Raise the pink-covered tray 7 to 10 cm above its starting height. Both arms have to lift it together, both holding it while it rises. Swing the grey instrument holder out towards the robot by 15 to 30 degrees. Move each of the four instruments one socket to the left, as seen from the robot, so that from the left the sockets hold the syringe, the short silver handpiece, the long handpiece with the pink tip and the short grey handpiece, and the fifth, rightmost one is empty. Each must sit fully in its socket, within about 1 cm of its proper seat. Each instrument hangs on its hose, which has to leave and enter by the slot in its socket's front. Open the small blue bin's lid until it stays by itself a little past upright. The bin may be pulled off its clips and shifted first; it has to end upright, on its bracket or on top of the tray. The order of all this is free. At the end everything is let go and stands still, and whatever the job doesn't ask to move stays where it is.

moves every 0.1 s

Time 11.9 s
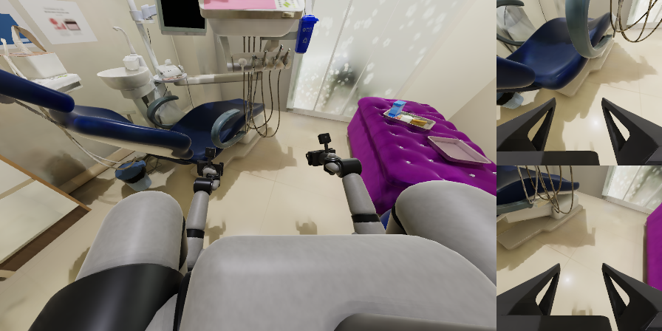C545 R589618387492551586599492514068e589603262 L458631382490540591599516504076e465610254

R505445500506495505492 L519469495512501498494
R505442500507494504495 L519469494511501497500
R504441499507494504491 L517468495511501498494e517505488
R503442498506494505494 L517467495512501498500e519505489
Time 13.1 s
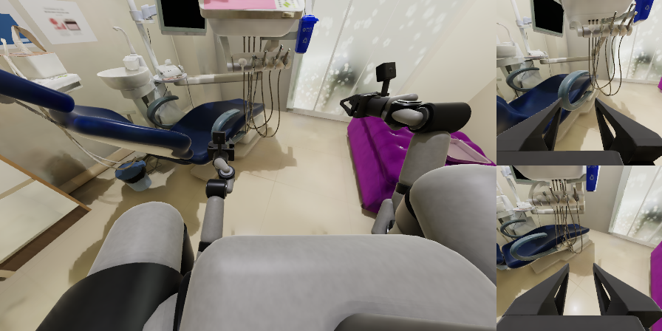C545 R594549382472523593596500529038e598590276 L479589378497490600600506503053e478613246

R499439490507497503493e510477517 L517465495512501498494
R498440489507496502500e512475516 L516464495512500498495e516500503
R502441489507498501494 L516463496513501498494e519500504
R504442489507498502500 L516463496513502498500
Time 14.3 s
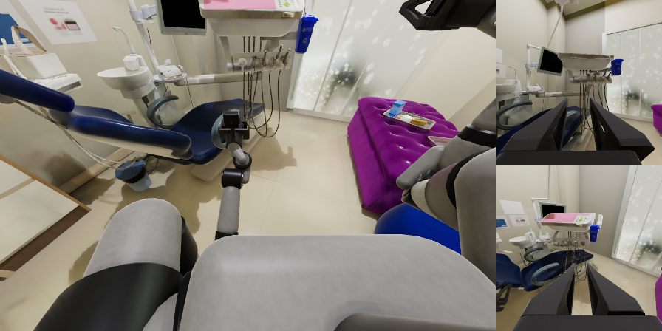C545 R595495373463499593593499537019e604564292 L493556374499453589600500501037e485612253

R500503500
R501502500
hold
hold
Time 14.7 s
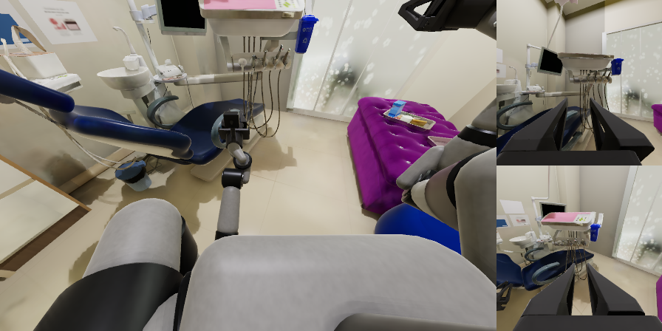C545 R595496373463500593593500537019e604564292 L493556374499454589600500501037e485612253

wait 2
B504497501
B507494502
B511491504
B514488505
B515487505
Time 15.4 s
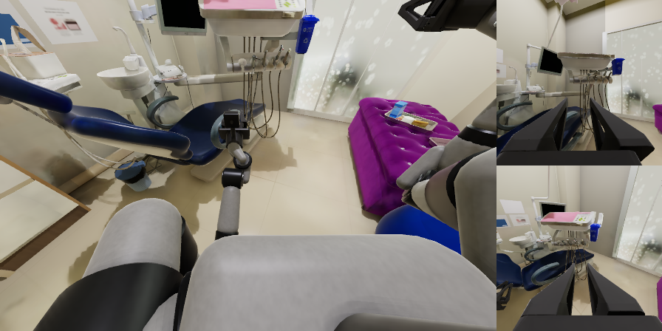C546 R589495373463500593593500537019e598563292 L488555375500454589600500501037e480611253

B515487505
B515487504
B515488504
B515488505
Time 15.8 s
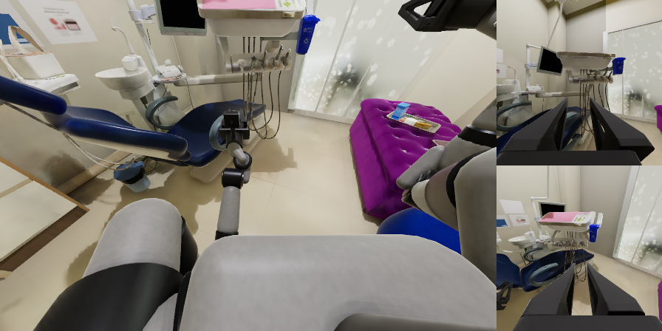C546 R594494373463500593593500537019e602563292 L492555374500454589600500501037e484611253

B515488505
B515487505
B515487505
B515487505
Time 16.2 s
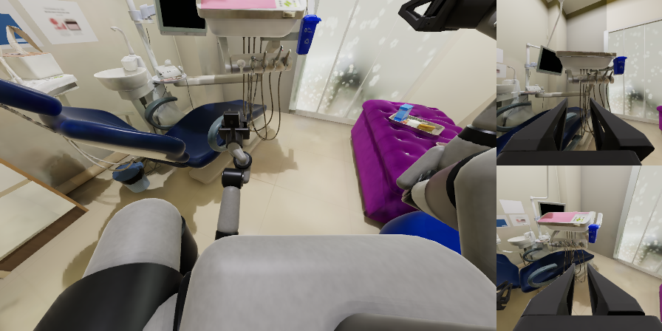C546 R590496372463500593593500537019e599564291 L489556374500454589600500500037e480612253

B515487504
B515488504
B515488505
B514488505
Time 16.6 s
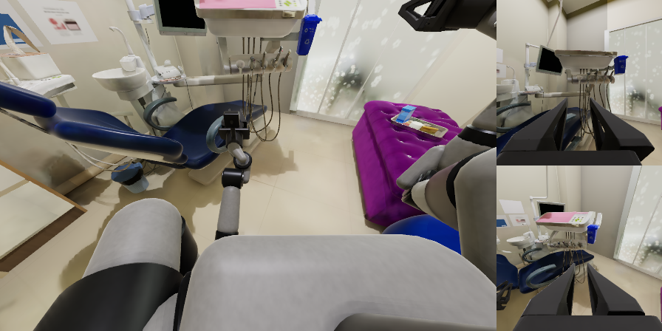C546 R590496374462500593593500538019e599564293 L488556374498454589600500502037e481612253

B514487505
B514487505
B515487505
B515487505
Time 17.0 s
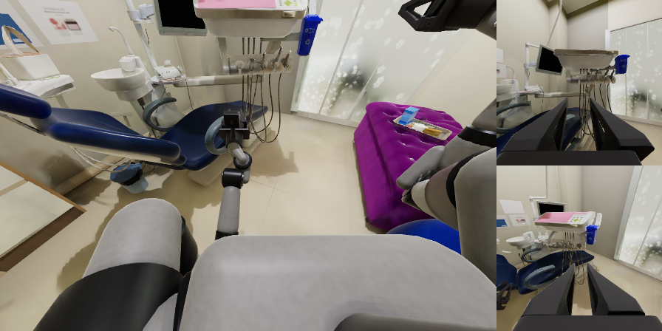C546 R591497376463500593593500537019e600565295 L489557378499454589600500501037e481613256

B515488504
B515488504
B515488505
B515487505
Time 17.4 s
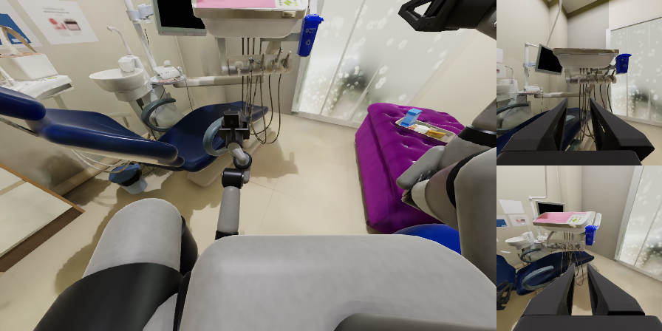C546 R591493374463500593593500537019e600562293 L490554375499454589600500501037e482610253

B515487505
B515487505
B515487505
B515488505
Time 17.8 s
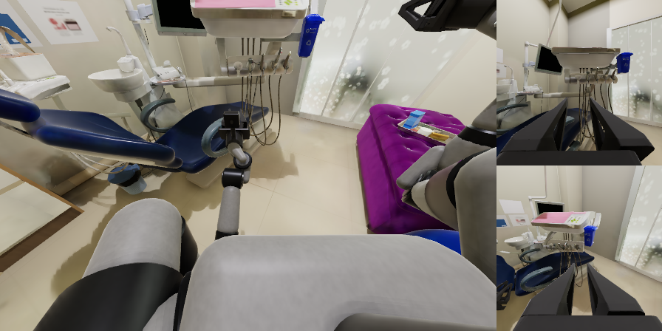C546 R591494373463500593593500537019e600562292 L490554375500454589600500500037e481610254

B515488504
B515488504
B515487505
B515487505
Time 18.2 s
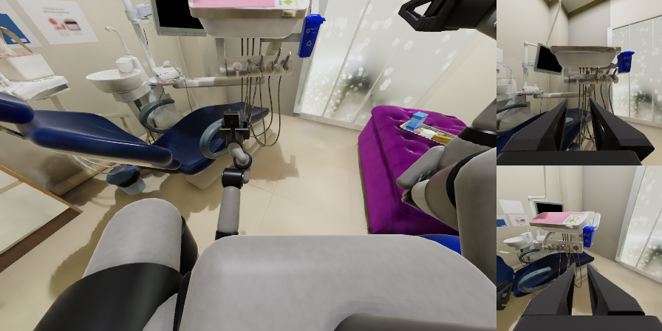C546 R591496371464500593593500536019e599564290 L490556374500454589600500500037e480612253

B515487505
B515487505
B514487505
B514487504
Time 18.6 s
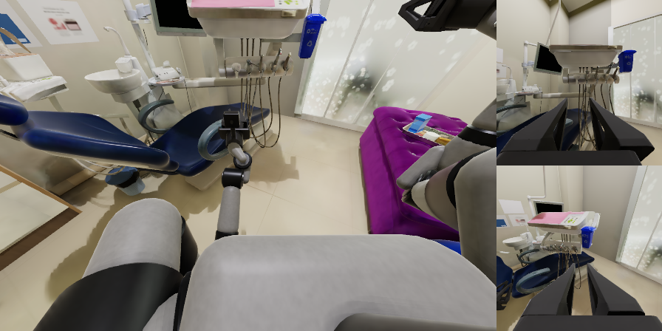C546 R592494371464500593593500536019e600562290 L490554374500454589600500500037e481610253

B514487504
B515488505
B515488505
B515488505
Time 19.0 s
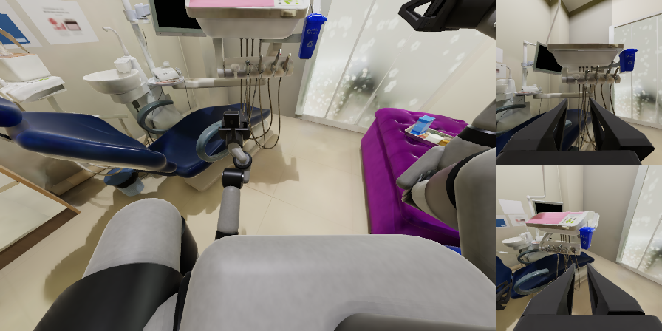C546 R589496372463500593593500537019e598565291 L488557374500454589600500500037e479613253

B515487505
B515487505
B515487505
B515487504
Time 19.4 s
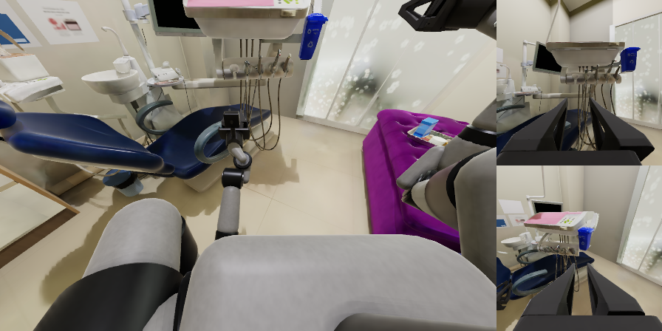C546 R593495376463500593593500537019e602563295 L491555377499454589600500501037e484611256

B515487504
B515487505
B515488505
B515488505
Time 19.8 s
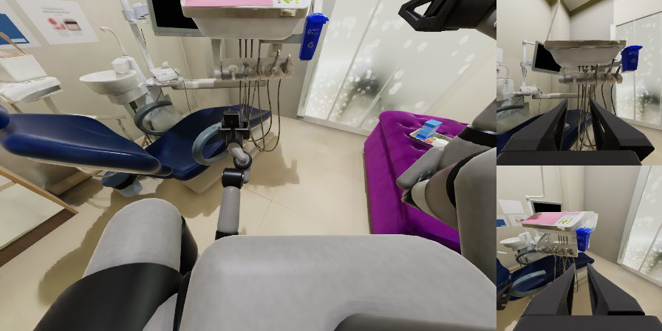C546 R588496371463500593593500537019e597565290 L487557373499454589600500501037e479613251

B515488505
B514487505
B514487505
B514487504
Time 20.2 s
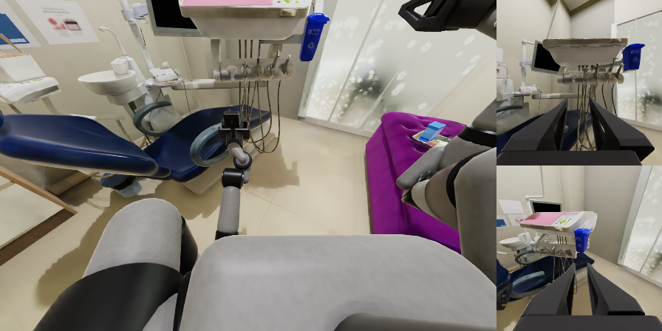C546 R590495372464500593593500536019e598563291 L488556374500454589600500500037e480611252

B515487504
B515487504
B515487505
B515488505
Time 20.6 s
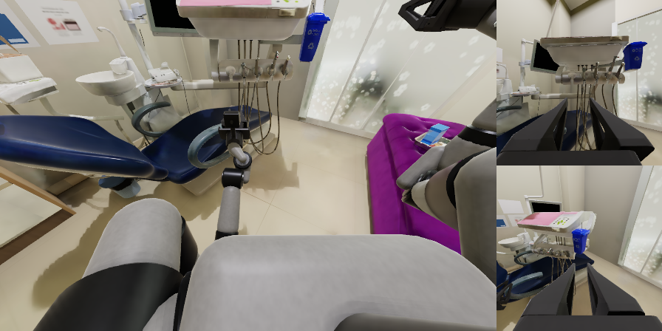C546 R593493369462500593593500538019e603561288 L491553369498454589600500502037e485609248

B515488505
B515488505
B515487505
B515487505
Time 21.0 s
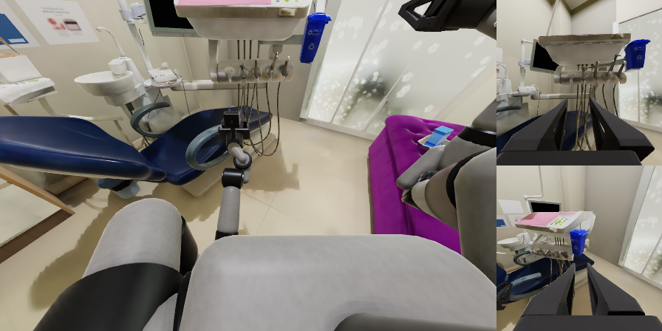C546 R591494371464500593593500536019e600563290 L490555373500454589600500500037e481611252

B515487504
B515487504
B515487505
B515487505
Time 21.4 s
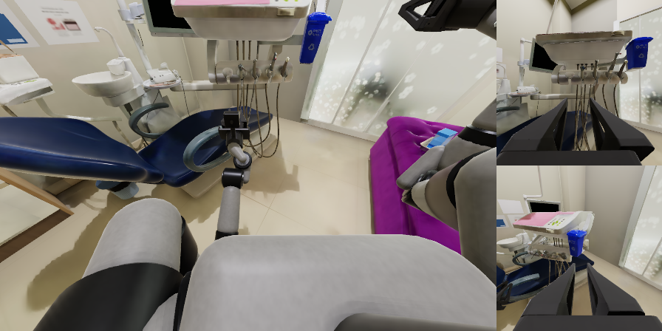C546 R589496375463500593593500537019e598565294 L488557376499454589600500501037e480613255

B514487505
B514487505
B514487505
B515488505
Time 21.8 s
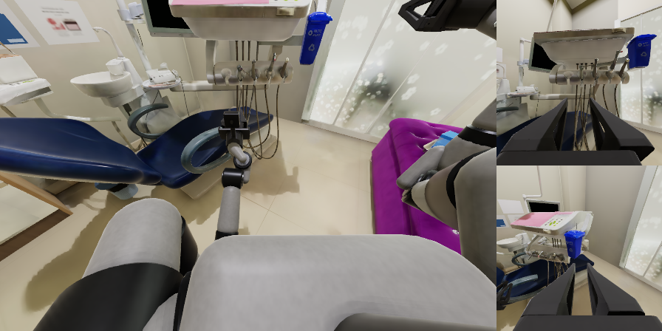C546 R588495371463500593593500537019e597564290 L486556372499454589600500501037e478612251

B515488504
B515488505
B515487505
B515487505
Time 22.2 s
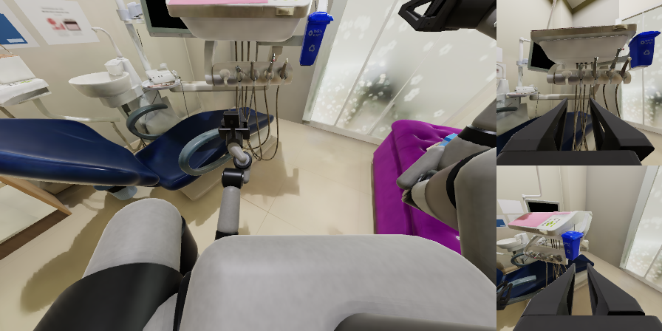C545 R590493373464500593593500536019e599562292 L489554375500454589600500500037e480610253

B515487505
B515487504
B514487504
B514487505
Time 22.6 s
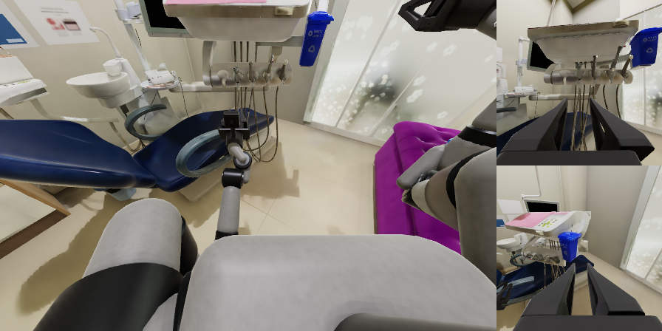C546 R587495372463500593593500537019e596563291 L486555374499454589600500501037e478611253

B514487505
B515487505
B515487505
B515487504
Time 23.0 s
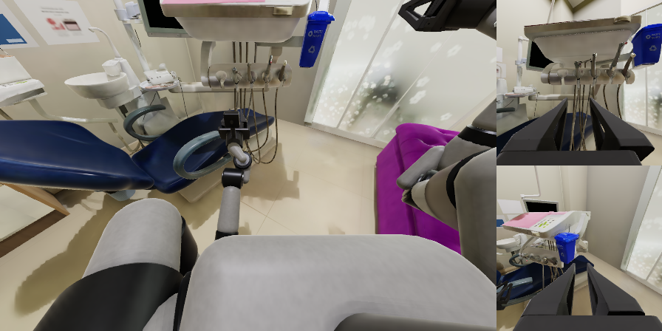C546 R591493372462500593593500538019e600562292 L489554373499454589600500502037e482610252

B515487504
B515488505
B515488505
B515488505
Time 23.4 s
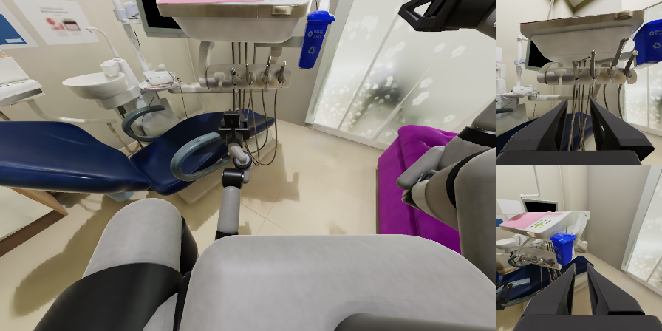C545 R588493371463500593593500537019e596562290 L486554372499454589600500501037e478610251

B511490503
B507493502
hold
hold
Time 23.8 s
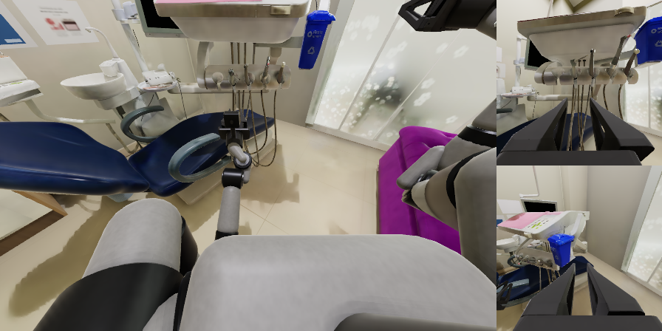C546 R594498374464500593593500536019e602567293 L492559376500454589600500500037e484615255

hold
hold
R488504508506501502493
R476508517511501504493
R470514520510498505500
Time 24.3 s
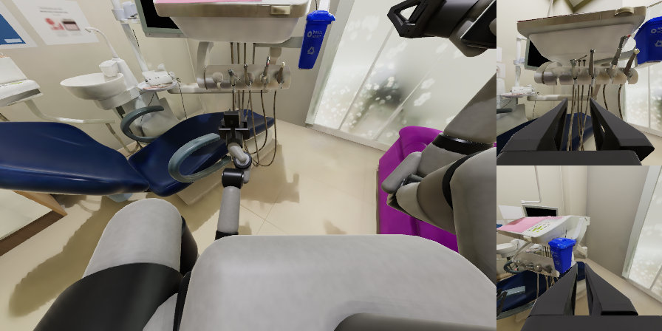C546 R588500378464490593593500536012e597573294 L492559376500454589600500500037e484615255

R475513519510499505496
R476507517511501504500
R474510516510500505500
R487506509506500503500e494513495
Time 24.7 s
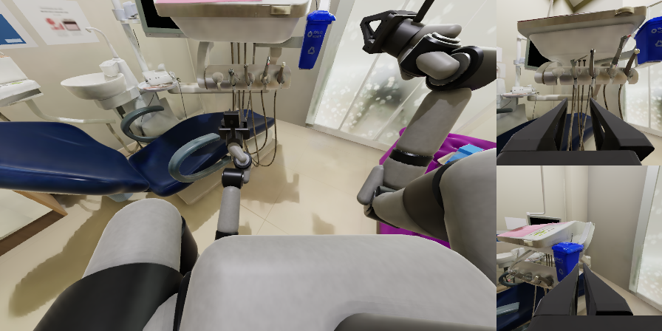C546 R579504385465476591593500536007e589583294 L492559376500454589600500500037e484615255

R490505508505500502493e498509495
R489502508506501502493
R487507509504500502500
R492506508503500503500
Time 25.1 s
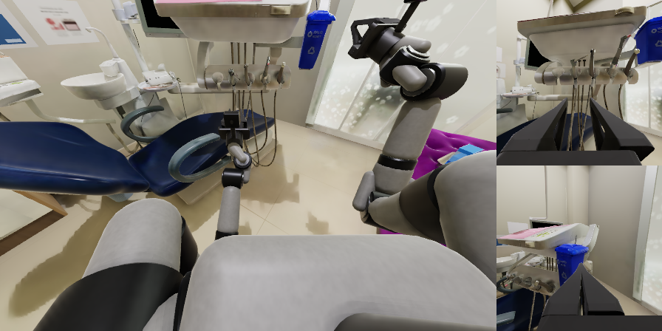C546 R574504387466469589593499536000e588586293 L492559376500454589600500500037e484615255

R494503506504500502500
R493503505503500502500
R495504505502500501500
R494502505503500501500e501502498
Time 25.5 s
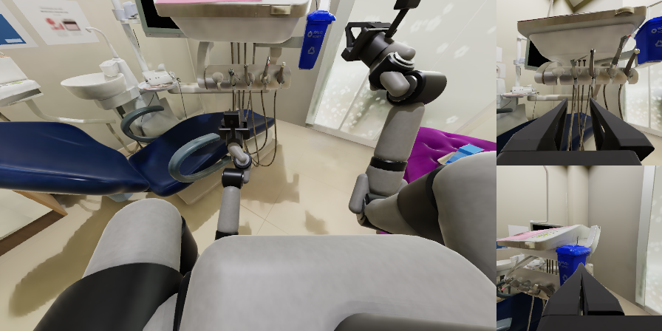C546 R572505389467464587593499536000e586587293 L492559376500454589600500500037e484615255

R494502505503500501500
R495504505
R498502502
hold
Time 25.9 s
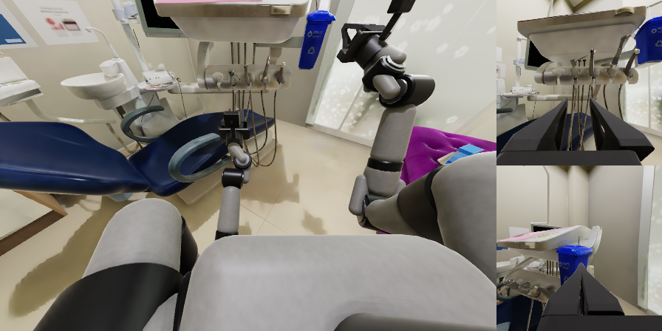C546 R570506390466462586593499536000e586587292 L492559376500454589600500500037e484615255

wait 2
R496501512
R493501523
R492499524
R492493518502500501500
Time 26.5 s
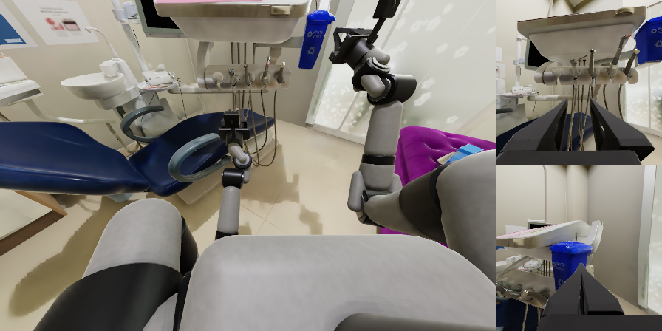C546 R568507398467463587594500535000e585585295 L492559376500454589600500500037e484615255

R492491511
R494493508
R498488503500501500500
R498486501499502500500
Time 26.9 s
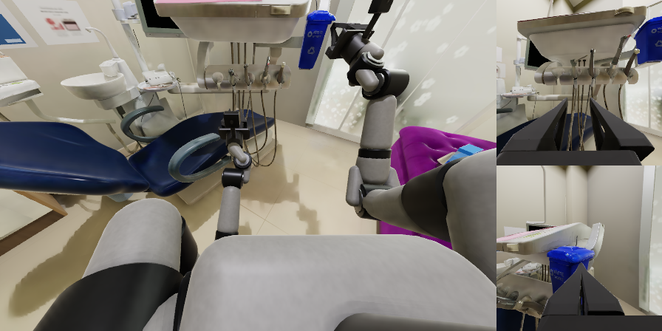C546 R567505401468463587594500534000e584582298 L492559376500454589600500500037e484615255

R497481501498503499500
R496478502497504499500
R495473505497505499500
R495471509496505499500
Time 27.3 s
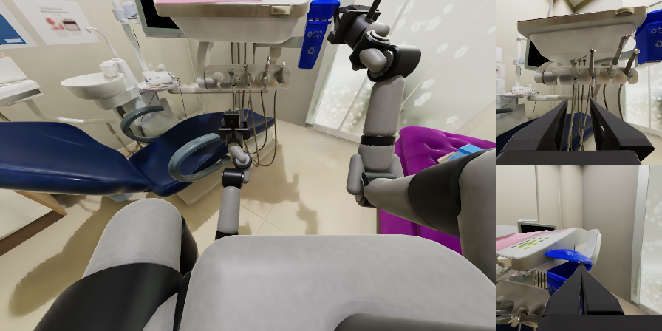C546 R567497403474468591596501528000e583575302 L492559376500454589600500500037e484615255

R497471513496505499500
R499472515496506499500
R500476519495506499500
R501479521495506499500
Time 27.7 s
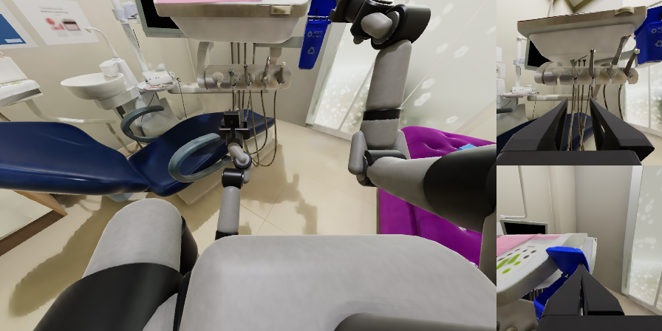C546 R568489411482475595598501518000e580563308 L492559376500454589600500500037e484615255

R501484517497504499500
R500489512498503499500
R500494509
R499496507499501499500
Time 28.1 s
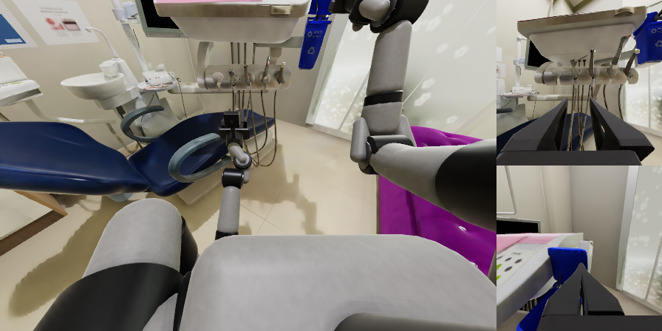C546 R569486416487479597599501514000e579555311 L492559376500454589600500500037e484615255

R498495503e491495504
R497495503499501500500e490495504
R497496505
R499496506499501500500
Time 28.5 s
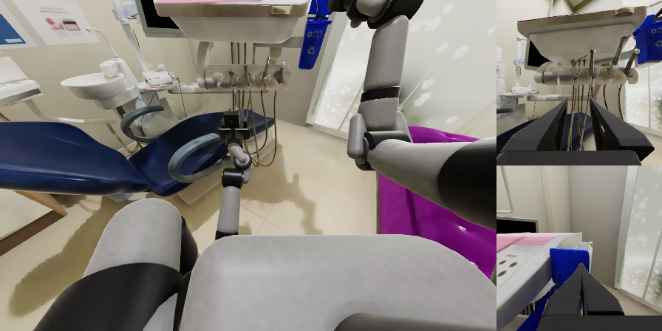C546 R569486419488480597599500512000e576553312 L492559376500454589600500500037e484615255

R500496506
R499495503
R497496500
R496496499
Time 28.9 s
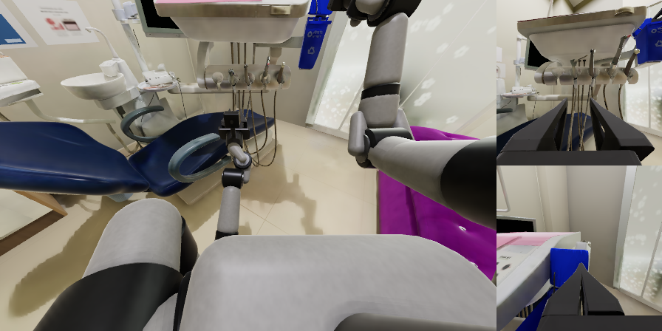C546 R570485420489481598599500511000e576552312 L492559376500454589600500500037e484615255

R497497499
R497497499
R497497499
R497497500
R498498500
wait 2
